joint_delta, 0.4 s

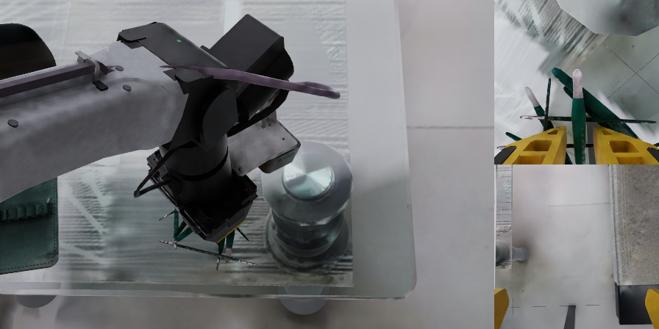R joints -13 77 98 -83 -6 -10, 279 -357 306, 49 0 -87, -3 -100 -1, 94. L joints -39 114 77 -54 0 9, 279 88 16, 0 1 -100, -74 -67 0, 17. Camera -5 1 696, 44 7 -89, 3 -100 -6

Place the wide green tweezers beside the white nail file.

L503500500500500500495
